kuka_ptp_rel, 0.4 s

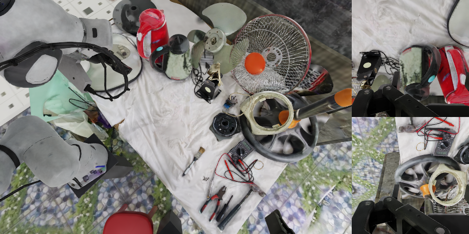R joints -4 -63 -9 -161 -2 127 -9, 348 -342 387, 48 1 -87, 3 100 3, 88. L joints 2 -56 6 -159 6 126 1, 358 334 367, 39 3 -92, -3 100 2, 88. Camera 241 -52 875, 21 22 -95, 71 -70 0

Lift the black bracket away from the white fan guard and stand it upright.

L: PTP_REL {A1 2.54, A2 14.10, A3 -9.66, A4 6.13, A5 5.08, A6 1.80, A7 -11.61}
